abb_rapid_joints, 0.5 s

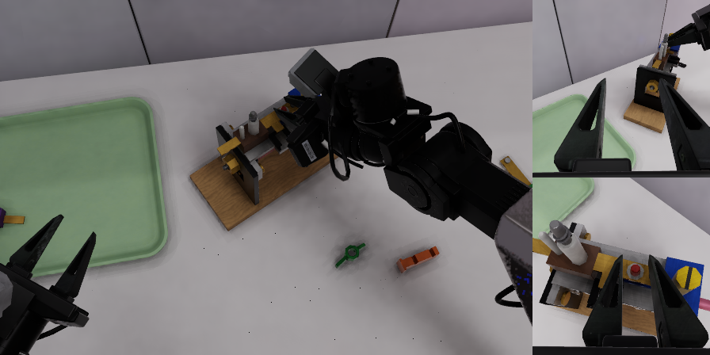R joints 31 118 -96 12 10 -9, 444 -33 170, 64 58 -50, 67 -74 0, 19. L joints -2 65 -27 -41 -33 -1, 282 228 256, 81 -58 0, -58 -81 1, 40. Camera 71 47 912, 36 -5 -93, -14 -99 0
T_ROB_R: MoveAbsJ [31.1,117.7,-96.4,11.6,10.2,-8.6], vmax, fine, tool0;
T_ROB_R: g_MoveTo 19.4;
T_ROB_L: MoveAbsJ [-1.6,65.1,-26.9,-40.6,-32.8,-1.2], vmax, fine, tool0;
T_ROB_L: g_MoveTo 39.8;

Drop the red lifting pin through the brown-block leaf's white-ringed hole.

T_ROB_R: MoveAbsJ [30.7,113.7,-92.5,11.9,10.6,-8.8], vmax, fine, tool0;
T_ROB_R: g_MoveTo 21.1;
T_ROB_L: g_MoveTo 39.7;
